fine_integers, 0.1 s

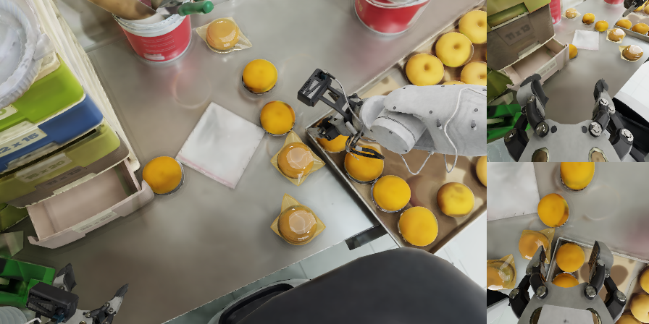R 465 -292 90, 52 23 -82, 47 -88 5, 88. L 329 247 178, 68 -62 -40, -67 -74 -1, 91. Camera 197 23 1001, 26 -12 -96, -42 -91 0
46493,-29189,8954,-28162,-7221,-8898,8800,32888,24709,17752,21840,-8494,14346,9089

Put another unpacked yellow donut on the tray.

49968,-27959,8877,-28283,-7131,-8811,8878,32889,24707,17751,21837,-8495,14350,9104
